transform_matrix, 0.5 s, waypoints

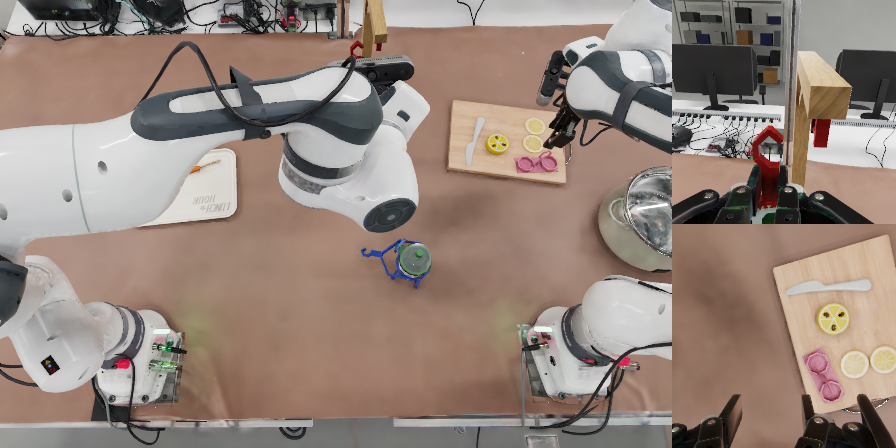R 415 -460 267, 0 1 -100, 92 -40 0, 50. L 424 -11 478, 96 9 -28, 10 -99 2, 14. Camera -92 24 1045, 36 1 -93, 0 -100 -1
right matrix: 0.399 0.917 0.000 0.415 0.917 -0.399 0.007 -0.460 0.006 -0.002 -1.000 0.267; gripper: 0.050
left matrix: 0.277 0.099 0.956 0.424 0.047 -0.995 0.090 -0.011 0.960 0.020 -0.281 0.478; gripper: 0.014

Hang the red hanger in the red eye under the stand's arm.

right matrix: 0.398 0.917 0.001 0.415 0.917 -0.398 0.006 -0.460 0.006 -0.001 -1.000 0.267
left matrix: 0.225 0.077 0.971 0.417 0.015 -0.997 0.076 -0.013 0.974 -0.003 -0.226 0.498; gripper: 0.000
